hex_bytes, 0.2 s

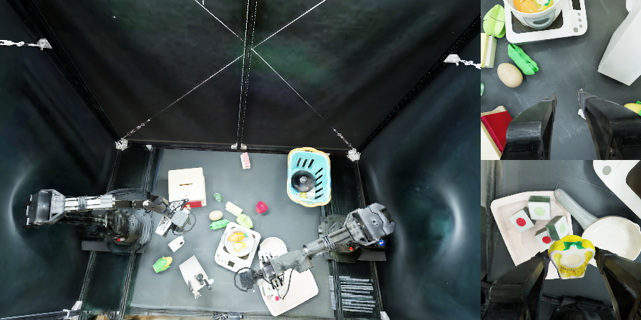R 160 1092 62, 2 100 -4, -30 5 95, 45. L -160 1079 230, 55 79 -27, -45 1 -90, 24. Camera 1236, 4 90 44, 100 -5 0

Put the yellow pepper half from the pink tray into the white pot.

8929447C97998068276DB8008008008008008009D8
